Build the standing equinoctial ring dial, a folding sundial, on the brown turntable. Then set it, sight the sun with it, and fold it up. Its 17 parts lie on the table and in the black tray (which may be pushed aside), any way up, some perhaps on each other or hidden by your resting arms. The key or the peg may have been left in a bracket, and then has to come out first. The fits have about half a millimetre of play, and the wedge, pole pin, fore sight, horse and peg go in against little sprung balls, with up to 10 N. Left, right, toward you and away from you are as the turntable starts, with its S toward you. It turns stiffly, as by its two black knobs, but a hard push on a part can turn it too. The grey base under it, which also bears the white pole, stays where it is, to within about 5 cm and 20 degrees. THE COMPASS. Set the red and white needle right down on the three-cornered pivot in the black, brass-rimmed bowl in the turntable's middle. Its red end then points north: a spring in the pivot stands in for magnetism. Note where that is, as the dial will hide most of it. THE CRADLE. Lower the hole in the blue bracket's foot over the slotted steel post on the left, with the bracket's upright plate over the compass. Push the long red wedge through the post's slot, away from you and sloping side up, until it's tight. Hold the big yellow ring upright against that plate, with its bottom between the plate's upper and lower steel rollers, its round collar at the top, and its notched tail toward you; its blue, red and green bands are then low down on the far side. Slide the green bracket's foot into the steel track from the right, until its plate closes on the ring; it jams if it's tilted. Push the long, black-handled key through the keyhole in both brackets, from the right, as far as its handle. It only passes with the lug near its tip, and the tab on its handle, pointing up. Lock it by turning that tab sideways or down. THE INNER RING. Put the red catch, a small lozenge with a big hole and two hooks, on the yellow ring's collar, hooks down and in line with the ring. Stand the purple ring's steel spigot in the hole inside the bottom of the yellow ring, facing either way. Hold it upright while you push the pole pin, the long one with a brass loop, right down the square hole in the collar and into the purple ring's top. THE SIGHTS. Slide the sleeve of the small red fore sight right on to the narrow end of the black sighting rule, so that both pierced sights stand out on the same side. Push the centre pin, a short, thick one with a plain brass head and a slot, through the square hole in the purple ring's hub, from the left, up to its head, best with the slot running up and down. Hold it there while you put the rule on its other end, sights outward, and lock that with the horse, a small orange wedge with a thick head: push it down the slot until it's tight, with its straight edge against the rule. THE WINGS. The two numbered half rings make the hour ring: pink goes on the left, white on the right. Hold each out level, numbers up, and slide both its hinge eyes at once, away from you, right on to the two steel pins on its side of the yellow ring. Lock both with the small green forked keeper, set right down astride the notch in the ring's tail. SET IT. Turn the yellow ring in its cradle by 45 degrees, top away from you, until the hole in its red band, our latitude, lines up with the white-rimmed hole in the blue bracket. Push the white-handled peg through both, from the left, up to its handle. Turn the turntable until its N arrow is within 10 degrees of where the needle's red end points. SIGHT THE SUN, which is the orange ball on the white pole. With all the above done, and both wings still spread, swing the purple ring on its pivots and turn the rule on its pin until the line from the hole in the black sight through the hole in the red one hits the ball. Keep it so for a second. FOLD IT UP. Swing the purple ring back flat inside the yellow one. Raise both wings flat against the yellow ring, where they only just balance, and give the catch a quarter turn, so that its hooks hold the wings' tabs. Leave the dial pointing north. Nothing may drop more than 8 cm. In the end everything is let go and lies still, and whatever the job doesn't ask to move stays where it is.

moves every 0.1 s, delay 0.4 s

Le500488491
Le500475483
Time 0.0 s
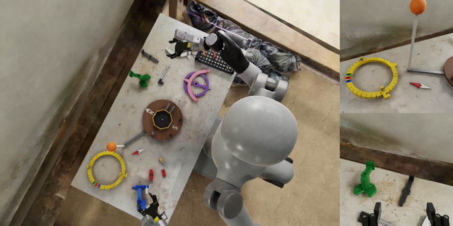C582 R500795376418556514516499599070e617786327 L470798181446560560573497569069e584756148

L502503500e498469480
L503504500e497475485
L503503499
L502502499
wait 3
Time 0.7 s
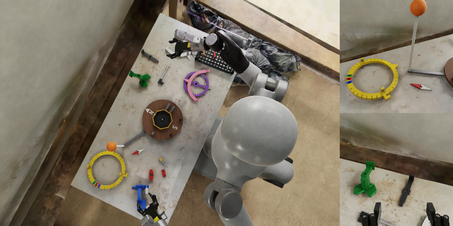C582 R500795376418556514516499599070e617786327 L470798181446559560573498569069e584747142

Le497487493
Le494474486
L502503500e492468484
L503504500e492474488
L503503500
L502502500
hold
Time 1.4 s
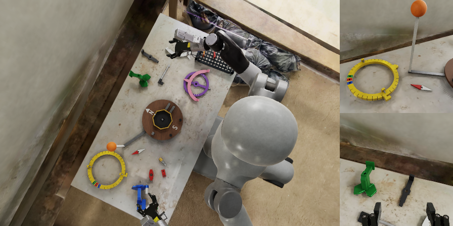C582 R500795376418556514516499599070e617786327 L469797181445558560572498569069e582741139

hold
L499503506503503500460
L497505511506506500460
L496510521511512501472
L495513530514518502491e463523494
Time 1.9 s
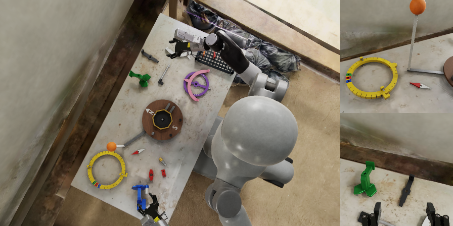C582 R500795376418556514516499599070e617786327 L470798181446559560573497569069e580735136

L495516535511523503500e451524494
L494515538509526505500
L496515536505526506500
L496514534502525507500
L496512530500523508500
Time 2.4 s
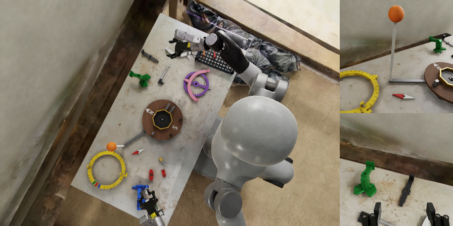C582 R500795376418556514516499599070e617786327 L469803192460547579586489550030e568741134

L494511526498522508500e449501507
L493509523497520509500e454500509
L492508519495518509500
L490508518494517509500
L487506518495517510500
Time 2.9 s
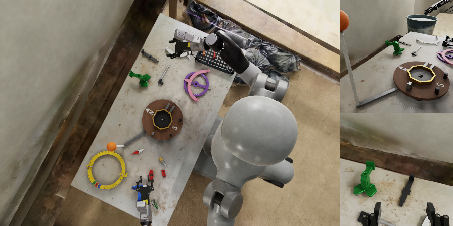C582 R500795376418556514516499599070e617786327 L469811209495539592600498506030e541748134

L486506517493518512500e468507519
L485508515491519513500e467502519
L484509509488520514500
L483509509488519515500
L483509509486518516500
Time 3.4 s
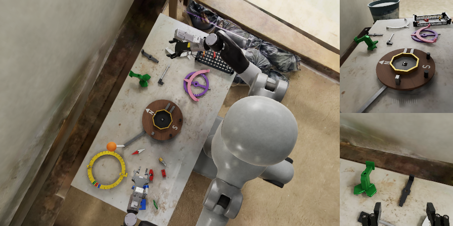C582 R500795376418556514516499599070e617786327 L466817218519550584595512472030e523753142

L483510508485517517500e477492513
L484509511484516517500e479489510
L485509510482515518500
L488508516482513518500
L492509521481512518500
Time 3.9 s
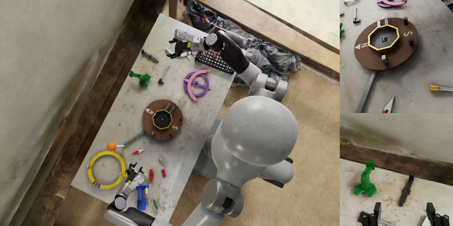C582 R500795376418556514516499599070e617786327 L458824221527575560574523437030e510755151

L494509524481511518500e483500519
L495509526481510517500e481499522
L495507522482507516500
L497506521485505514500
L499505516489504510500
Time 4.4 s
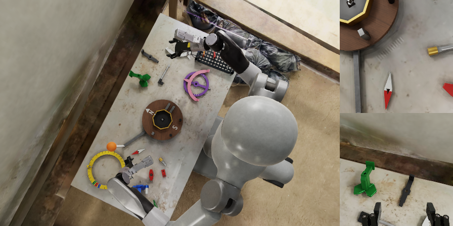C582 R500795376418556514516499599070e617786327 L451831226509597523550515415030e502753158

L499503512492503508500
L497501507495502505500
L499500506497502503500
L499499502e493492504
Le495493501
